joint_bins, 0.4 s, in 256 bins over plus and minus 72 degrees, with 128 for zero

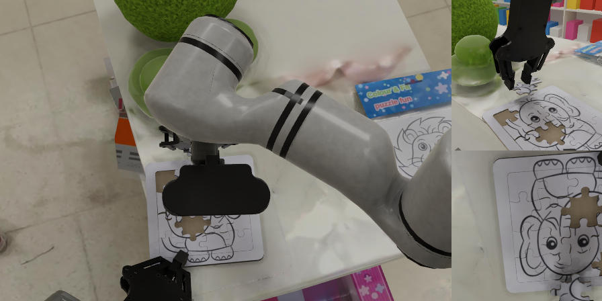R joints 104 108 -115 -19 -118 -83 57, 471 6 35, 24 -3 -97, 24 97 3, 25. L joints 13 -108 107 116 115 45 -133, 344 66 13, 61 -65 -45, -73 -69 0, 0. Camera 125 79 839, 37 -12 -92, -30 -95 0

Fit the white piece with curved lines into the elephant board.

149 137 134 161 131 123 193 76 128 128 128 128 128 128 128 0
